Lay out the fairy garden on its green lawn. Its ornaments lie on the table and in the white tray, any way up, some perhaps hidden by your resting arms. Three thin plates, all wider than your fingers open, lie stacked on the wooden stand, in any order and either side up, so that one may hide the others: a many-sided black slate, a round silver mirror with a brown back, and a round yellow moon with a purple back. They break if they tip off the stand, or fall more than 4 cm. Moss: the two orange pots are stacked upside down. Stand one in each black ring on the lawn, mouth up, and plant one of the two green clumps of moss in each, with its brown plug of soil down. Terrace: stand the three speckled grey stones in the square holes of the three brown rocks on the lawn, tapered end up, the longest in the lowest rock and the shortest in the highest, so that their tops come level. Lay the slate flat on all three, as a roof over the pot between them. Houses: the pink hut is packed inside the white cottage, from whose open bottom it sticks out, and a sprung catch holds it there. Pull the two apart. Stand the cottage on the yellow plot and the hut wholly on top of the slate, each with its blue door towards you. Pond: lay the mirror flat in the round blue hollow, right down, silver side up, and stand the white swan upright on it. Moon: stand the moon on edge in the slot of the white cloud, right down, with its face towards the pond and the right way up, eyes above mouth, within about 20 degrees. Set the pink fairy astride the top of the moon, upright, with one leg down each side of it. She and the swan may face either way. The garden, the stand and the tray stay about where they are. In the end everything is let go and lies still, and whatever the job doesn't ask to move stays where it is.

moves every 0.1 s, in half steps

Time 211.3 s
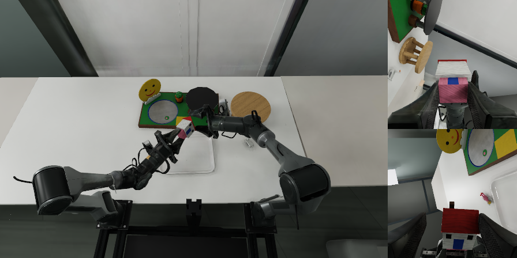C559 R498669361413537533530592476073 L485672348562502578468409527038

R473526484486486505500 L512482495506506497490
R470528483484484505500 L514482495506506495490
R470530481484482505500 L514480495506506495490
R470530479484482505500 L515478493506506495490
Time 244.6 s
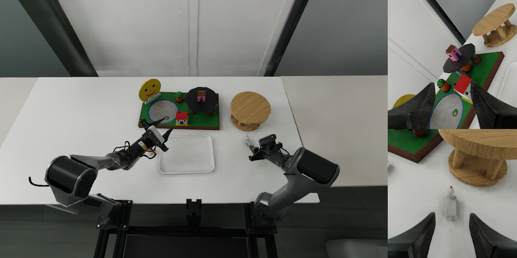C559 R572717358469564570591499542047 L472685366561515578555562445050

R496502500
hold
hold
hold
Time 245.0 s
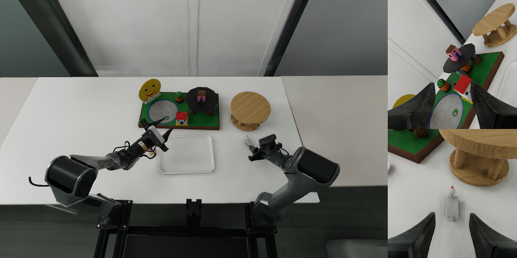C559 R571717358468564570591500542047 L472685366561515578555562445050

hold
R491510515
R486520527500498500500
R487522533
R493516531
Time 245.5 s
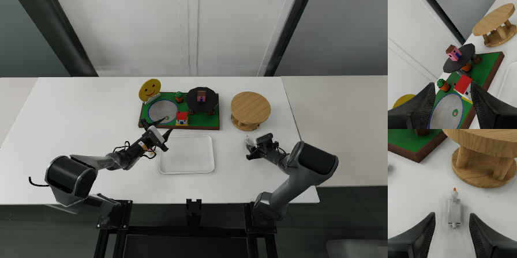C559 R569721361466565568590501543047 L472685366561515578555562445050

R494514525
R496514520
R496512518
R496510518
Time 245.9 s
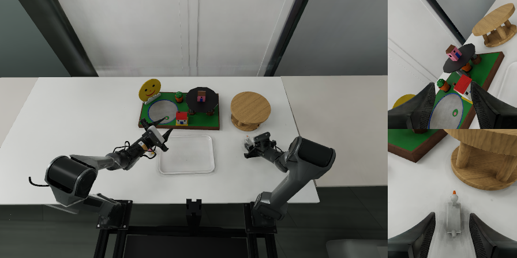C559 R568723364467565568590501543047 L472685366561515578555562445050

R496508518
R496508518
R497506516
R499504512
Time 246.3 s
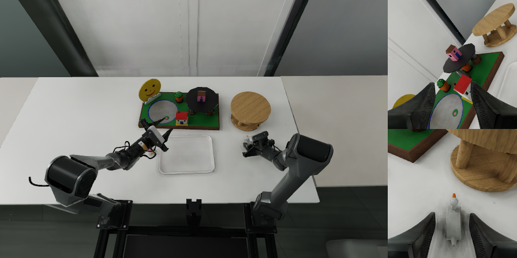C559 R567725366467565568590501543047 L472685366561515578555562445050

R499500508
R501498506
R500498504
R500498504
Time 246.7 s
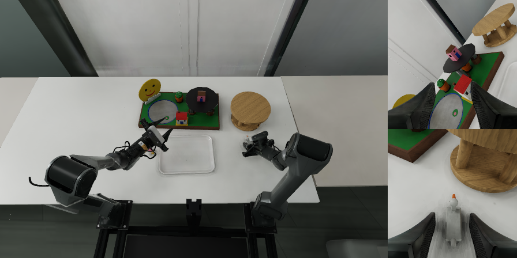C559 R567725366467565568590501543047 L472685366561515578555562445050

R500498504
R500498504
hold
hold
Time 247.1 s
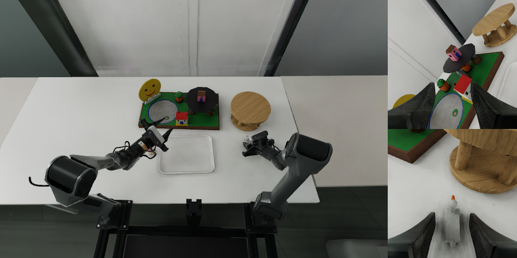C559 R567725367467565569590500543047 L472685366561515578555563445050

hold
hold
R500500500502498500462
R500500500502500500462
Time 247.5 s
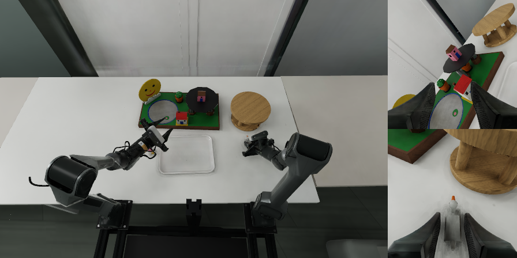C559 R567725367467565569590500543033 L472685366561515578555563445050

R500500500502500500477
R500500498500500500489
R500500498500500500489
R498500498500500500489
R498498498 L498504500499500506500
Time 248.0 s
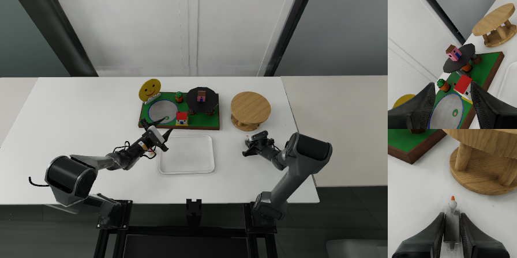C559 R567725367467564570590499543021 L472685366560515578555563445050

R500496498 L496510498499498512500
R500486498502500500490 L490516495498500524500
R500474498504500498490 L485520493499500532500
R497458494 L483526493497500536500
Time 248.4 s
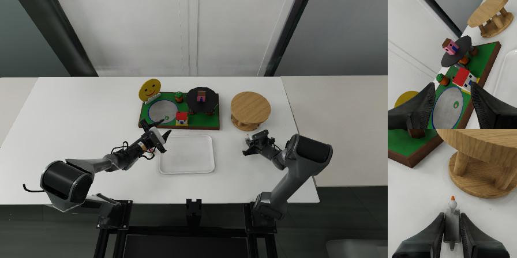C559 R567722368468562571590498543021 L470688365558524578547568444050

R497450490500498496490 L483526493497502538500
R498446482501496486490 L485524493497504538500
R502444476502496478490 L486520495497504538500
R496446474509492467490 L486520495497504538500
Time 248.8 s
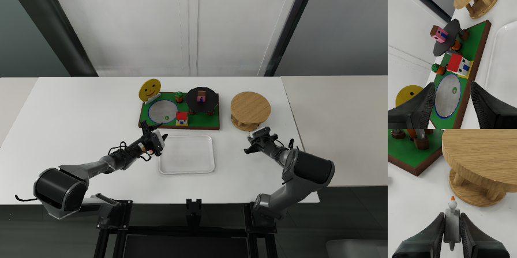C559 R567713366470562573589491544021 L467692363553536577533574442050

R488450473515490461490 L486520495497506538500
R468450483517486460490 L488518495497508536494
R455448494521482460490 L488518495497508536494
R468462501514490475490 L494510499498506524500
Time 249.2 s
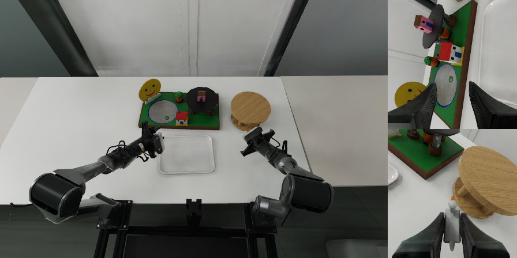C559 R560703364476560577579466551021 L463697362545550574514578439046

R463470509510490481490 L496508498498506522500
R451470516507490487490 L496506498498506520500
R440462521509486487490 L496506498498508522500
R436460530509488491490 L496506498498508524500
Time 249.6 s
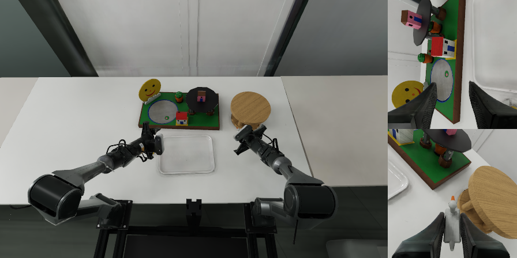C559 R551699366473558577571458556021 L461699361541557571503577436046

R433462534505488494490 L496506498498508524500
R431466536504490496490 L496506498498508522500
R452480526 L496504500497506516500
R452486526498496500490 L498502500497506516500
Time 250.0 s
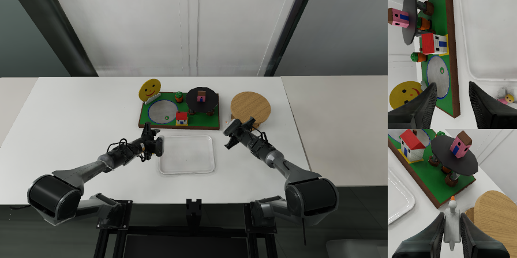C559 R540694370469556576566455560021 L459701360536563569493575435046

R444488531496496502490 L498504500498506518500
R431484538496496502490 L496506500496506518500
R446486529 L498504500497506514500
R446488529496500502490 L498504500495508516500
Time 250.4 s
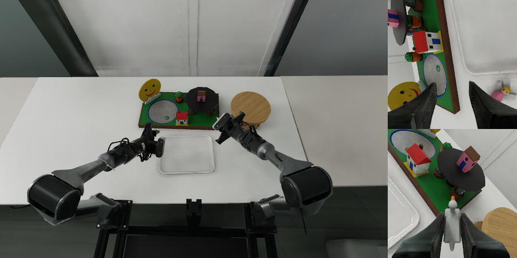C559 R530692375465557574565457563021 L458702360532568566484573433046

R441490533494500505490 L496506498494508519500
R431490538493500507490 L494508499494508521500
R446492529494500505490 L496508500493508517500
R446494529492502505490 L496510500493508515500
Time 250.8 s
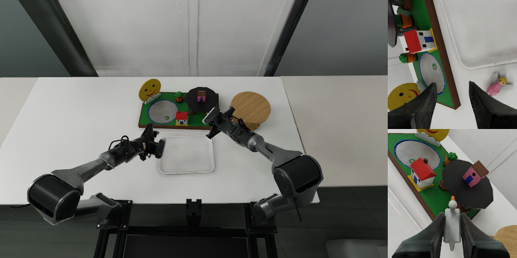C559 R518691381463558572564460566021 L456703359526573564473569433046

R439494533493502507490 L498512498491508517500
R429494540491504509490 L496516496490508519500
R444494529493504509490 L496516498491504515500
R446496529493504509490 L496516498491506517500
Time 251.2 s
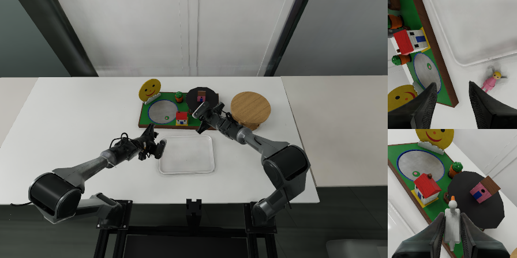C559 R507691386461560570565465567021 L455705358522577560466564431046

R438498531491504509490 L496516498490508519500
R429496538489504511490 L496516498490508521500
R444496527493502509490 L498514498491508517500
R444498527493502509490 L498514498491506517500
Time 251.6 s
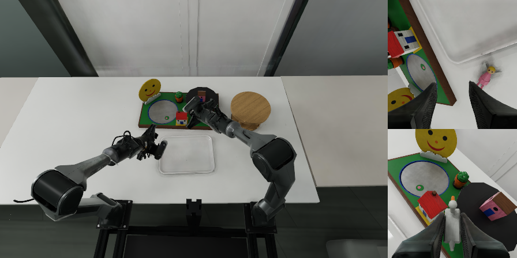C559 R497692391458560568569472567021 L454707357517581556458557429046

R436502530491502509490 L496516498490508519500
R427502536489502511490 L494516497490510521500
R444500525493500509490 L496514498491508517500
R442504525493500509490 L496514496492508519500
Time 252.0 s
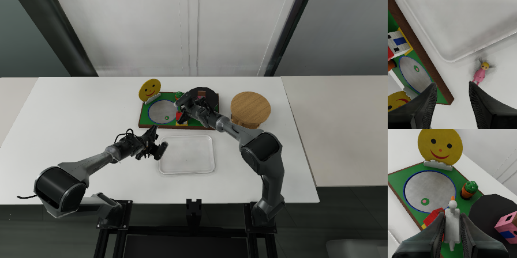C559 R486693396456561565570479568021 L452708357511585552451550428046

R434506528491500509490 L496514498490508519500
R425508533491502511490 L494516497488510521500
R444504523493502509490 L496514498489508517500
R442508521493500511490 L496514496490508519500
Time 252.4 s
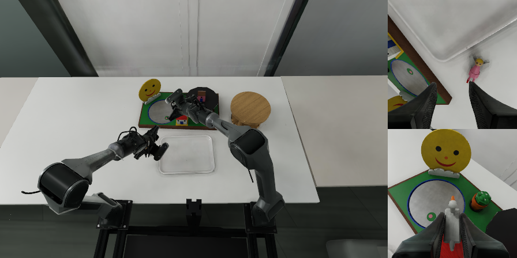C559 R476696401453562563571484568021 L451709356506588548445542428046

R434512524491498511490 L496514496490508519500
R426516531491498513490 L494516497488510521500
R444512521493498509490 L496512498489508517500
R445520515493496507490 L496514496490508519500
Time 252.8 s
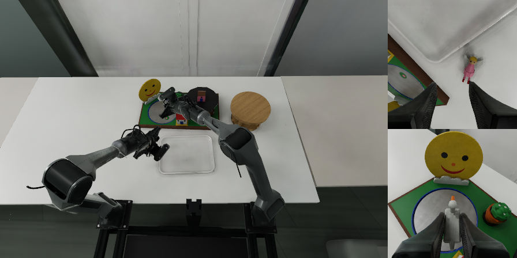C559 R465700406449562560572492569021 L450711356499591542439533428046

R439526515493494507490 L494514497488510519500
R429534516493494509490 L492516497486510521500
R449524510495496506490 L494512497489508517500
R458530504494494503490 L495512494489508517500
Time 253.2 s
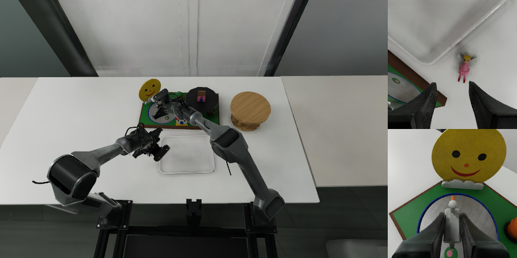C559 R456706408445562557570497571021 L449712355493592538434524429046

R464530501494494501490 L496512496488508519500
R468530501496494500490 L494512497488510519500
R472528498496494498490 L494512497487508517500
R480514498 L496510496491506513500
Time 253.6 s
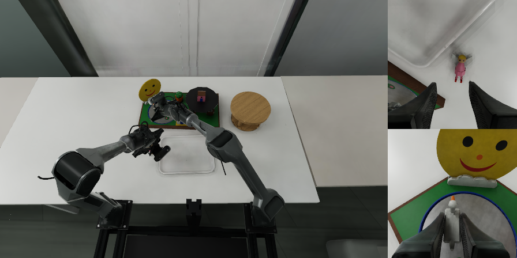C559 R450714409444564553568499573021 L448713355487593534431516430045

R486510497 L496510498491506513500
R492506497 L496510498491508513500
R494506499498498500490 L496510498491508513500
R492506499 L498508498491508513500
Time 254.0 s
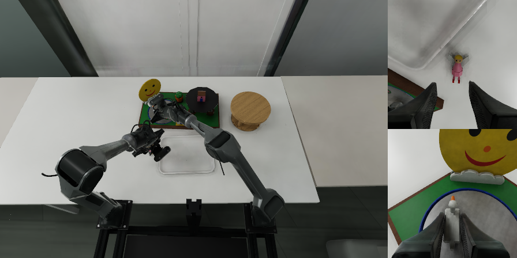C559 R449718408444565552568500574021 L447714354483594531429510431045

R494506501 L498508498493506513500
R494506499500498498490 L496508496493506513500
R494504499 L496508496493506511500
R494504499 L498508498493506509500
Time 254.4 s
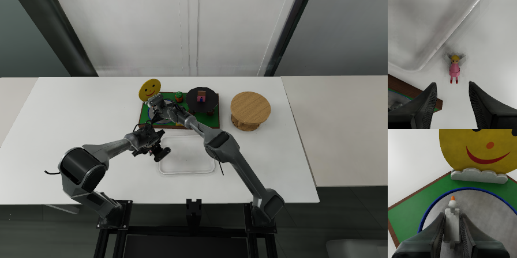C559 R449719409444565551567500574021 L447715354480594529427506431045

R496502498 L500506500495504506500
R498502498 L500506500497504506500
R500502496 L500506498496502504500
R499502494 L500504498496502504500
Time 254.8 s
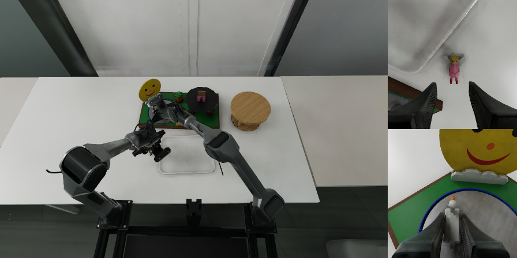C559 R449719409444565551567500574021 L447715354479594528427504432045

R500504496
R500502496
R500502496
hold
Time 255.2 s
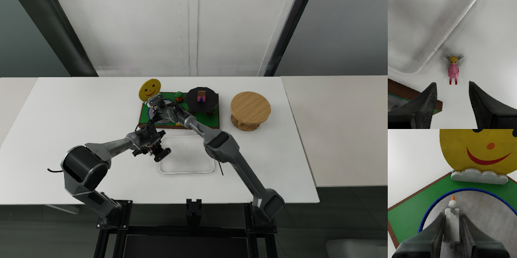C559 R449719409444565551567500574021 L446716354478594527426502433045

hold
hold
R502502500498500500514 L493526509498500502500
R502502500498500500514 L485552515496500504500
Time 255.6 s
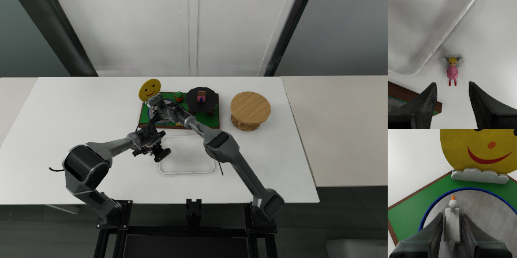C559 R449719408444566551567500574029 L446718354476594526426500433045

R502498498498500500510 L484564519
R500490500 L484566519
R504470498 L487546511
R508458495 L491526507
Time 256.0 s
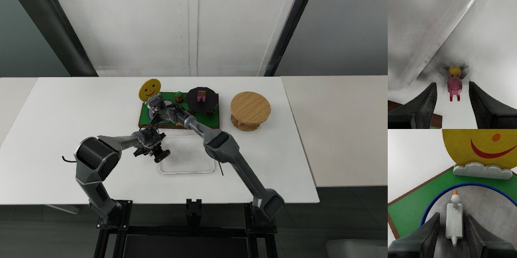C559 R449720407445567549567500575034 L444726357476594526425499434045

R508456497 L494512501
R506452499504500504500 L494508499
R508454499 L496506496
R510458497 L496506496
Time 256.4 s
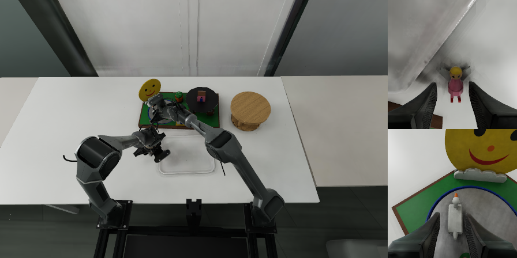C559 R450716406445567549566500575034 L444727358476594526425499434045

R508462499 L494506497
R508464501 L494506497
R508466501 L496504496
R508466501
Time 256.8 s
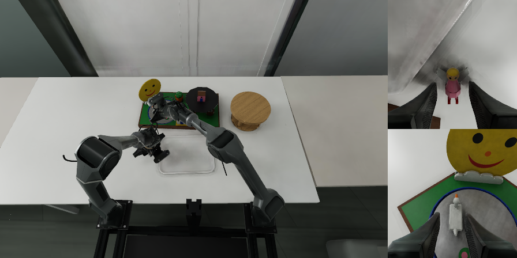C559 R451712405445567549566500575034 L443728357476594525426499433045

R508466503
R506472505
R506476505
R505480508
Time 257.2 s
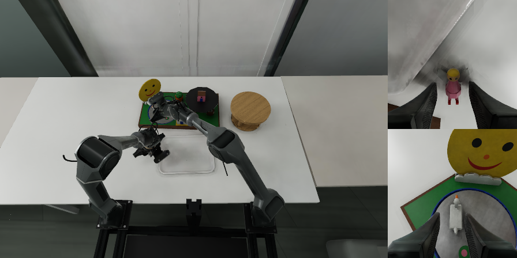C559 R451710404444567549566500575034 L444728357476594526426499433045

R505482508
R505482508
R505480508
R505484508
R503488508
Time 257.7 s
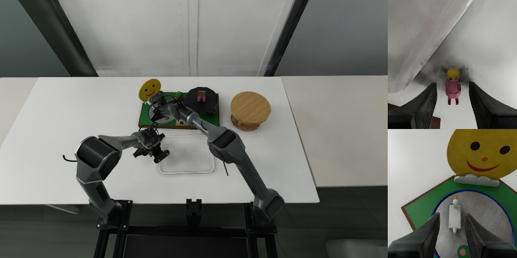C559 R452709404444567550566499575034 L444728357476594526426499433045

R501492506
R500496504
hold
hold
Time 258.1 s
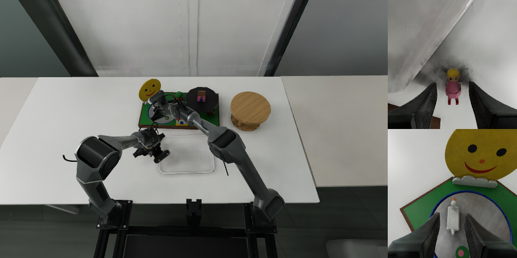C559 R452708405444566550566500575034 L444728357476594526426499433045

hold
hold
L500500500500500500463
L500500500500500500463
